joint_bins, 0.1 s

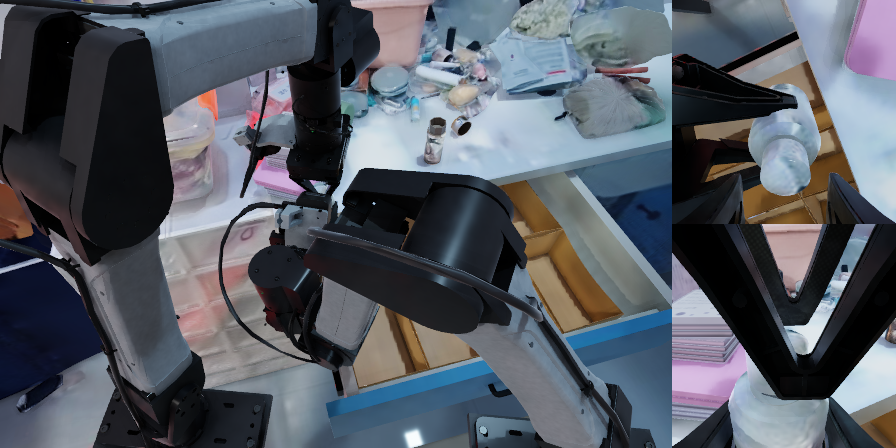R joints 69 131 48 77 74 6, 298 87 74, 100 -9 -3, -10 -100 -2, 40. L joints -27 105 88 -73 -1 -112, 304 79 122, 1 2 -100, 100 -8 1, 42. Camera -89 2 567, 59 9 -80, 10 -99 -5

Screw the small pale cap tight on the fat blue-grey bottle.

128 129 128 129 128 128 76 128 128 128 128 128 128 107
